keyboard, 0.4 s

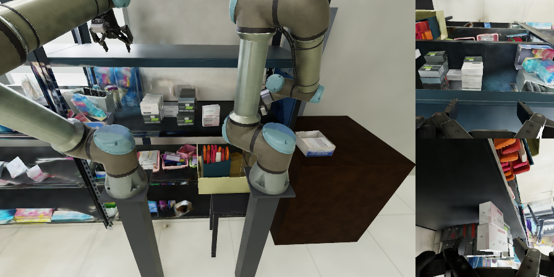R 150 458 1010, -80 52 31, -36 -1 -93, 75. L -376 156 913, -1 88 47, -100 1 -5, 88. Camera 697, 1 54 84, 100 -2 0

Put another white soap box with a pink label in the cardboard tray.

R> a76 r14 w26 q10 j1
